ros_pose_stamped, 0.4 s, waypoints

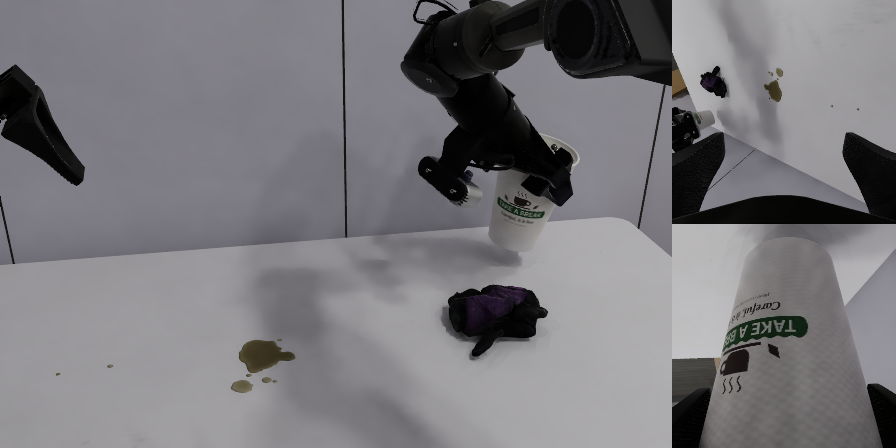R 527 -357 110, 29 -63 -72, 95 27 16, 82. L 360 156 196, 12 -61 -78, 14 79 -60, 100. Camera -265 51 457, 88 -20 -43, -22 -97 0
right_pose: {position: {x: 0.5271, y: -0.3571, z: 0.1098}, orientation: {x: 0.583, y: 0.722, z: -0.163, w: 0.336}}
right_gripper: {position: 0.0821}
left_pose: {position: {x: 0.3599, y: 0.1560, z: 0.1961}, orientation: {x: 0.048, y: 0.942, z: -0.321, w: 0.080}}
left_gripper: {position: 0.0998}

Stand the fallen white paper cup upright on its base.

right_pose: {position: {x: 0.5299, y: -0.3667, z: 0.1116}, orientation: {x: 0.486, y: 0.779, z: -0.201, w: 0.341}}
right_gripper: {position: 0.0802}
left_pose: {position: {x: 0.3599, y: 0.1559, z: 0.1962}, orientation: {x: 0.048, y: 0.942, z: -0.321, w: 0.081}}
